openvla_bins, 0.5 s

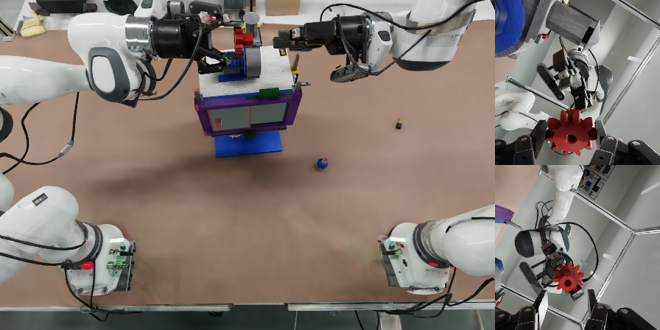R 70 -266 537, -99 10 -11, 13 21 -97, 46. L -17 -259 531, 99 7 -10, -1 -77 -64, 56. Camera 935, -1 -35 -94

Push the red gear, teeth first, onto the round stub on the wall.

103 130 126 128 128 128 137 128 128 128 128 128 128 47
